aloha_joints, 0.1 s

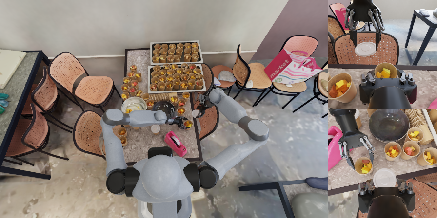R joints -135 -31 87 84 40 -23 -64, 505 -302 119, 6 30 -95, 98 -20 0, 74. L joints 152 77 -88 -86 -82 5 10, 437 -237 76, 3 -78 -62, -100 -4 1, 69. Camera -85 -9 1356, 47 -3 -88, -7 -100 -1
[2.653, 1.342, -1.535, -1.500, -1.426, 0.093, 0.179, 0.76, -2.356, -0.546, 1.521, 1.459, 0.693, -0.396, -1.120, 0.82]

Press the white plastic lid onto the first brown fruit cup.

[2.657, 1.344, -1.532, -1.495, -1.421, 0.088, 0.182, 0.88, -2.333, -0.536, 1.493, 1.501, 0.694, -0.389, -1.109, 0.75]
